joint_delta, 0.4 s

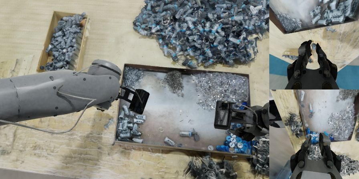R joints 22 -24 -15 -104 1 -46 67, 399 -243 133, 3 34 -94, 100 -10 0, 26. L joints -37 -68 43 -96 13 -31 -46, 454 136 88, 20 5 -98, -96 22 -18, 13. Camera 194 18 890, 35 4 -94, 12 -99 0

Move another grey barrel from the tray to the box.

R500500500500500500500502 L504588503510528512509487
